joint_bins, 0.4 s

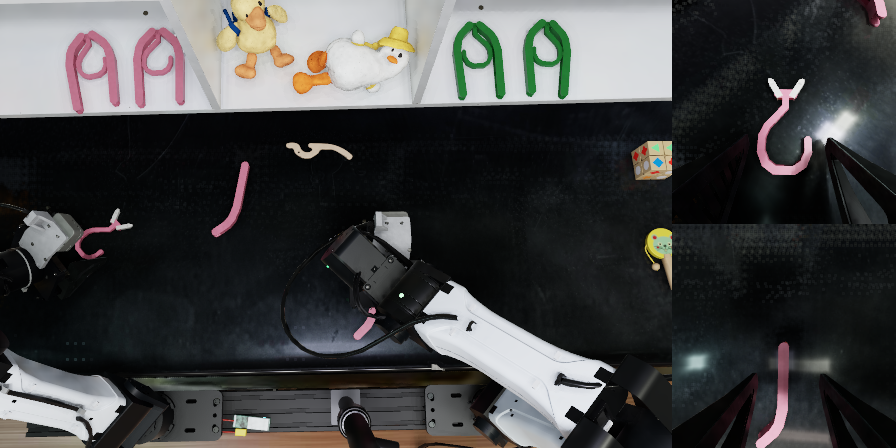R joints 49 79 38 -34 14 47, 201 -88 52, 34 2 -94, -1 -100 -3, 53. L joints 50 110 54 -45 44 104, 257 370 15, 44 -56 -71, -77 -64 2, 68. Camera 67 -9 891, 24 -2 -97, -2 -100 1

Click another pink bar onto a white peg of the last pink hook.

128 142 128 140 128 129 111 128 128 128 128 128 128 189
